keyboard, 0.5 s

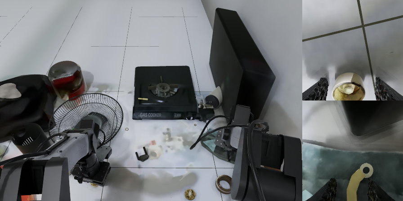R 293 712 476, 22 84 50, 92 0 -40, 36. L -186 731 332, 1 100 1, 97 0 -25, 54. Camera 745, 0 72 70, 100 0 0

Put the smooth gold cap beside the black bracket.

R> x29 L> x31
